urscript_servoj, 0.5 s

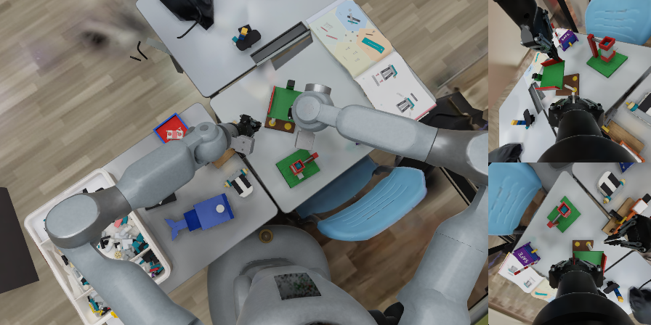R joints 40 59 -84 94 -12 6 -68, 533 -120 150, 24 -8 -97, 31 95 0, 5. L joints 161 49 -107 -94 -20 16 26, 534 6 95, 32 -52 -79, -84 22 -49, 7. Camera 257 85 1165, 14 -2 -99, -10 -100 0
servoj([0.6923, 1.0236, -1.4604, 1.6340, -0.2124, 0.1077, -1.1899]) # right
rq_move(243) # right
servoj([2.8087, 0.8529, -1.8602, -1.6474, -0.3483, 0.2845, 0.4453]) # left
rq_move(236) # left

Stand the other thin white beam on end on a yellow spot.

rq_move(255) # right
servoj([2.9108, 0.7499, -1.8251, -1.7873, -0.6107, 0.2620, 0.0645]) # left
rq_move(255) # left
